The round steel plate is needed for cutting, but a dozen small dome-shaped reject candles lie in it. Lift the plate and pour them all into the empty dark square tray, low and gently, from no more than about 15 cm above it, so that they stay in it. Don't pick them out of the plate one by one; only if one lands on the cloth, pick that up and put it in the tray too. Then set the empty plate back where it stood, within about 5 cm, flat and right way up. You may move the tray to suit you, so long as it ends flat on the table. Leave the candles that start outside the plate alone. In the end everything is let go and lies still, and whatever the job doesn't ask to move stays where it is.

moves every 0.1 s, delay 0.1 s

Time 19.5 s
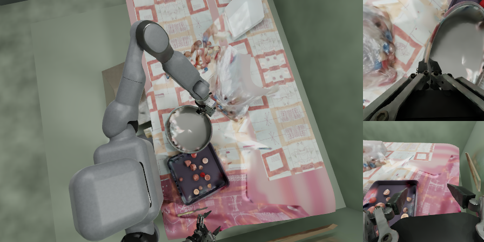C581 R546772161571557540551497414089e406709111 L537792305520594474432494427006e468652351

L485517522494492505495e484518513
L483521529494489506495
L488513519496493505495
L487513518495493504495
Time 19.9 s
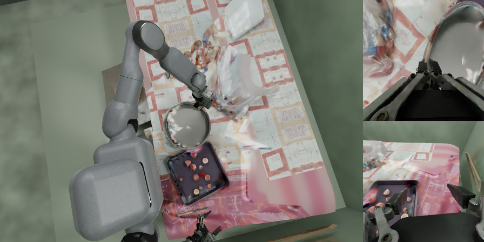C581 R546772161571557540551497414089e406709111 L533798315518594470441486420006e463658355

L484516520493491504495
L479521527493489505495
L485514518495493504495e488515507
L486513517495492503495e486516507
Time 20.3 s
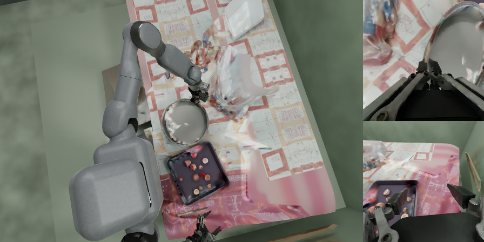C581 R546772161571557540551497414089e406709111 L527804324517592465451477416006e459663358

L484516518493490503495
L479520524493489504495
L484514517495493504495
L485514515495493503495
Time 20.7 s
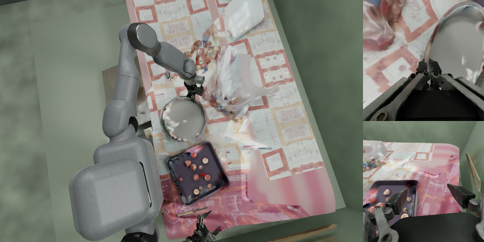C581 R546772161571557540551497414089e406709111 L521811332518590461462470412006e454669360

L484518516493491502495e489519505
L479522520494490503495e488521505
L484527516495492502495
L490530509495494501495
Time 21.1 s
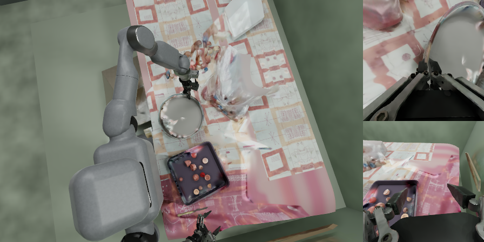C581 R546772161571557540551497414089e406709111 L515818339520588457473463411006e452675361

L492531504497497501495
L494528501
L498519498
L499512497e504511500
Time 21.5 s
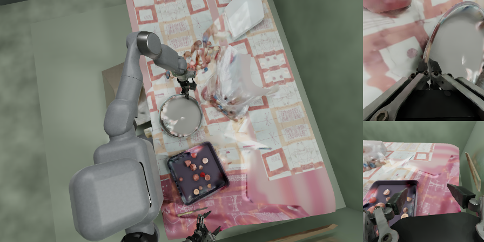C581 R546772161571557540551497414089e406709111 L513829342522587456477461411006e457682361

L499505497499500501515e499507500
L499501497499500500515
L499500498499500500512
L497501498
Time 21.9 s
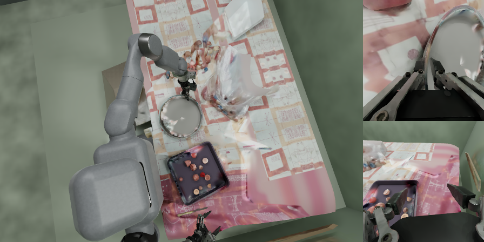C581 R546772161571557540551497414089e406709111 L514831341522587456477460411017e458685361

L498500498
L498500497
L498500497
L499490501499500501517
L500479505499500501517
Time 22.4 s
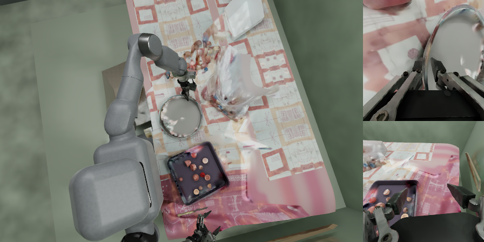C581 R546772161571557540551497414089e406709111 L513831342521587455477460411021e457684361

L503464511499499500527
L503455514499499500518
L505453514499500499511
L506455512e461493502
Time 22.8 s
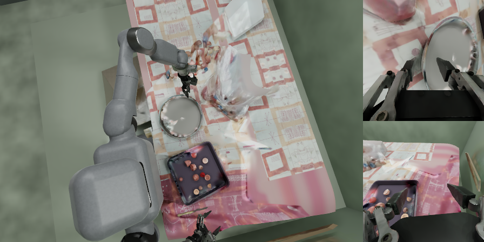C581 R546772161571557540551497414089e406709111 L514817347521587456477460411047e449678362

L503474506e473500501
L505490499
L500499496
L498499496
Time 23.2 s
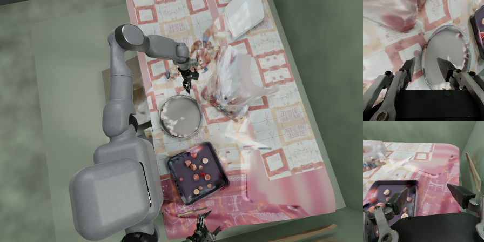C581 R546772161571557540551497414089e406709111 L516808351522587456477461411049e440677362

L498499496
L498500496
L498500496
L498500497
L498500497
L498500497
L498500497
L498500497
L498501498
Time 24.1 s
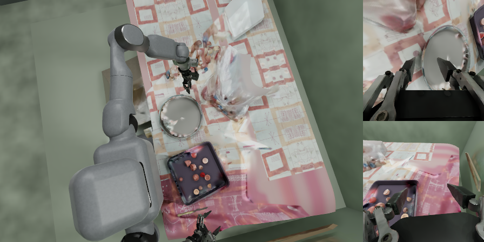C581 R546772161571557540551497414089e406709111 L516808350522587455477460411049e440677362

L499501498
hold
hold
hold
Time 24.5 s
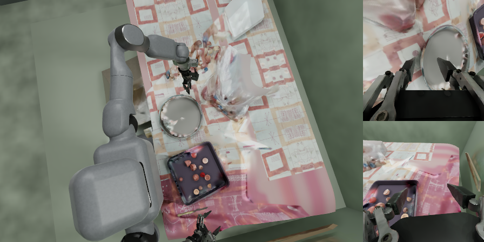C581 R546772161571557540551497414089e406709111 L515808350521587455477460411049e440677362

hold
hold
hold
hold
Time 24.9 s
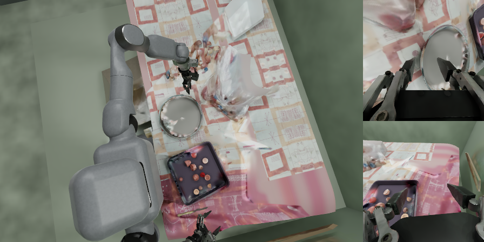C581 R546772161571557540551497414089e406709111 L515808350521587455477460411049e440677362

hold
hold
hold
hold
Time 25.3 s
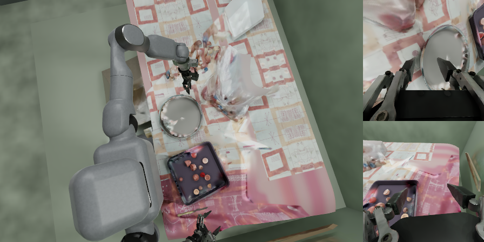C581 R546772161571557540551497414089e406709111 L515808350521587455477460412049e440677362

hold
hold
hold
hold
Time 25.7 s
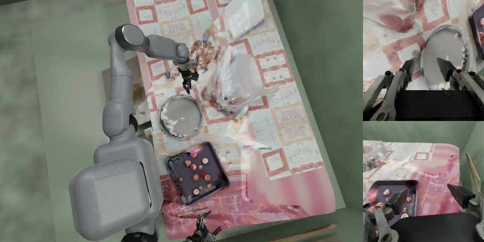C581 R546772161571557540551497414089e406709111 L515808350521587455477460412049e440677362

done
